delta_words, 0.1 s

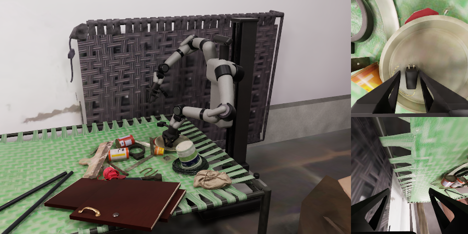R -189 654 2138, -45 88 -16, 31 -1 -95, 89. L -44 809 1747, -26 94 21, 63 0 78, 43. Camera 848, 0 34 94, 100 0 0

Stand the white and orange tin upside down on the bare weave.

R tipaway 0 close 1 L up 19 away 1 tipaway 0 open 1
